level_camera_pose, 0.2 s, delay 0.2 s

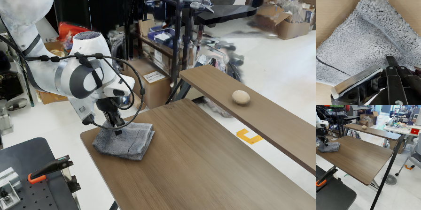R -131 597 741, 14 99 9, -52 -1 86, 0. Camera 625, 0 55 83, 100 0 0
R467649435514599509448499586000

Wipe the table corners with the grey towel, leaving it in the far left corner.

R480650441515599508451500587000
